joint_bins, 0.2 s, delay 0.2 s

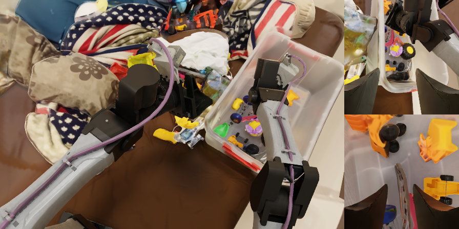R joints 9 142 122 -28 28 27, 613 -204 54, 65 -38 -66, -50 -87 1, 37. L joints -19 86 73 -6 18 -32, 411 14 277, 75 -59 -31, -34 -74 58, 52. Camera 145 2 770, 38 12 -92, 29 -96 -1

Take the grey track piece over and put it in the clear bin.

128 128 128 128 129 128 112 128 128 129 128 128 128 153
